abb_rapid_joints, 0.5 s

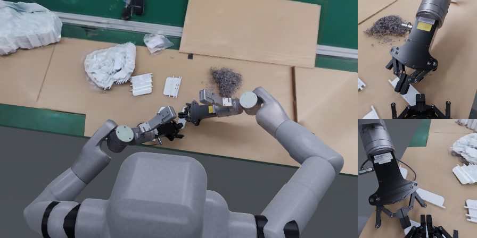R joints 58 36 -93 -68 53 -17 51, 406 -12 35, -8 92 -39, 100 9 0, 3. L joints -3 33 33 -113 -15 37 -25, 368 -7 24, 41 -72 -56, -87 -49 -1, 0. Camera -15 -25 1175, 34 2 -94, 7 -100 0
T_ROB_R: MoveAbsJ [58.2,36.1,-92.9,-68.1,52.5,-17.1,50.6], vmax, fine, tool0;
T_ROB_R: g_MoveTo 2.5;
T_ROB_L: MoveAbsJ [-2.6,32.9,33.5,-113.0,-15.2,36.7,-24.7], vmax, fine, tool0;
T_ROB_L: g_MoveTo 0.0;

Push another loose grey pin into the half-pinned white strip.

T_ROB_R: MoveAbsJ [55.1,30.7,-90.3,-58.4,53.0,-23.0,58.9], vmax, fine, tool0;
T_ROB_R: g_MoveTo 0.6;
T_ROB_L: MoveAbsJ [-2.5,32.9,33.6,-112.3,-15.0,36.0,-24.8], vmax, fine, tool0;
